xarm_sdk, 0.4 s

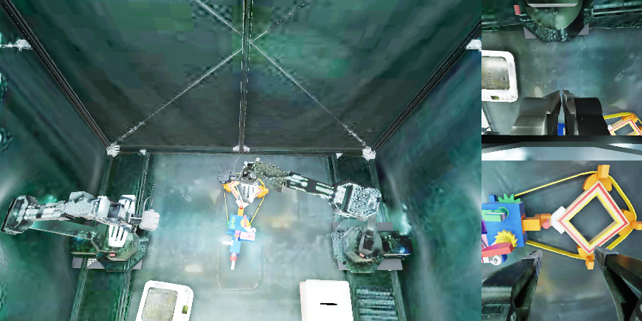R 176 -16 165, 4 16 -99, 99 -10 2, 51. L 3 341 284, 1 -13 -99, 100 -8 2, 0. Camera -226 20 1231, 44 -2 -90, 1 -100 2
right.set_servo_cartesian([176.3, -16.2, 165.0, 178.7, -9.3, 84.4])
right.set_gripper_position(825)
left.set_servo_cartesian([3.2, 341.1, 283.8, 178.9, 7.2, 85.4])
left.set_gripper_position(0)

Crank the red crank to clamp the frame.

right.set_servo_cartesian([199.6, -36.5, 155.5, 180.4, -12.3, 87.3])
right.set_gripper_position(845)
left.set_servo_cartesian([3.3, 335.8, 276.8, 179.1, 4.8, 85.5])
